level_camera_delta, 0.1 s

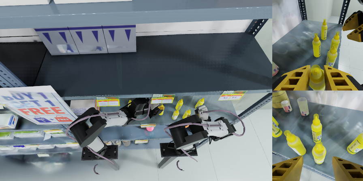R 321 861 359, -33 50 80, 93 2 38, 45. L 139 834 407, 89 31 33, 35 0 -94, 20. Camera 984, -1 85 52, 100 1 0

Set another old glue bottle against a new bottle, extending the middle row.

R500500500500500500501 L454484492503515493487
